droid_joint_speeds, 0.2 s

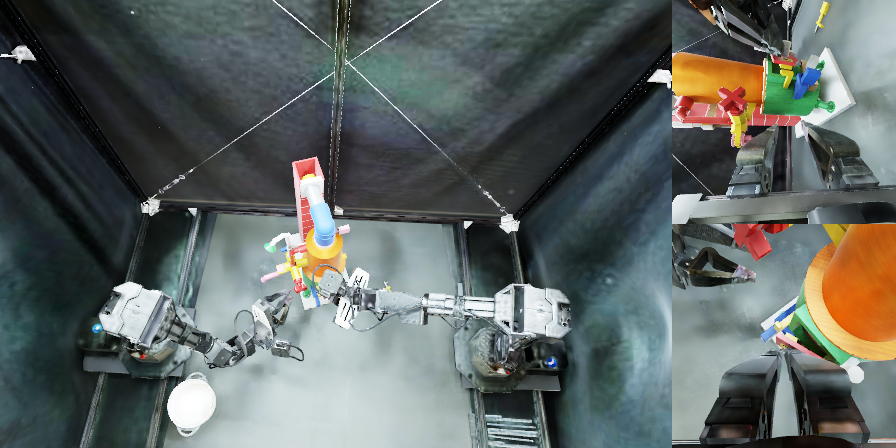R joints -10 3 23 -20 28 25, 113 -13 138, 27 54 -80, 93 -35 7, 0. L joints -13 13 55 111 70 -83, 117 105 115, 75 -63 -18, -29 -7 -95, 32. Camera -207 7 1226, 44 -2 -90, 4 -100 4

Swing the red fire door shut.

[-0.05, 0.08, -0.11, 0.08, 0.01, -0.12, 1.00, 0.00, 0.00, 0.00, 0.00, 0.00, 0.00, 0.48]
